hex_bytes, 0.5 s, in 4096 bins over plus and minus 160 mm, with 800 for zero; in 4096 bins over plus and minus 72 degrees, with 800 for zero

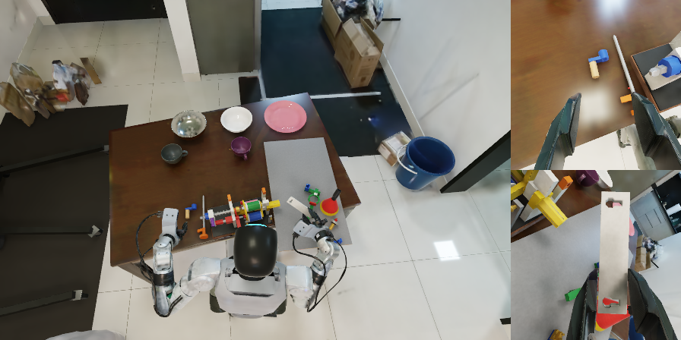R 202 1061 441, -33 28 90, 56 -72 42, 29. L -287 1085 408, 11 62 78, 99 -1 -13, 50. Camera 1235, 0 86 51, 100 0 0

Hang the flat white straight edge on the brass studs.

A264318B07D4A2052FCB0800800800800800800608
